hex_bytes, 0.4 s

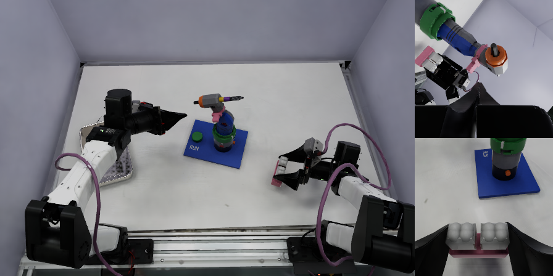R 236 866 392, -93 14 34, 34 4 94, 70. L -74 719 487, 71 42 56, -4 -78 63, 0. Camera 969, 0 87 50, 100 -1 0

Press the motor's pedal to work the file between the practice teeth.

9E67C59448E771FB7FA9889B6CE8456B38EAB61FFF
